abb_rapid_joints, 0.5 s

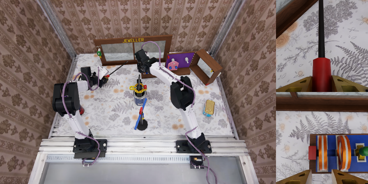R joints 33 130 116 -41 18 23, 504 -23 127, 62 5 -79, 10 -100 1, 20. L joints 2 109 58 8 30 40, 468 260 65, 66 -46 -60, -67 -72 -19, 19. Camera -172 -22 947, 50 4 -86, 2 -100 -4
T_ROB_R: MoveAbsJ [33.1,129.9,115.7,-40.8,18.0,22.9], vmax, fine, tool0;
T_ROB_R: g_MoveTo 19.8;
T_ROB_L: MoveAbsJ [1.9,108.6,57.6,7.6,30.5,39.8], vmax, fine, tool0;
T_ROB_L: g_MoveTo 18.9;

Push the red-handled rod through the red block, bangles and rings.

T_ROB_R: g_MoveTo 19.5;
T_ROB_L: MoveAbsJ [6.5,120.7,77.8,-9.8,46.0,69.7], vmax, fine, tool0;
T_ROB_L: g_MoveTo 0.0;
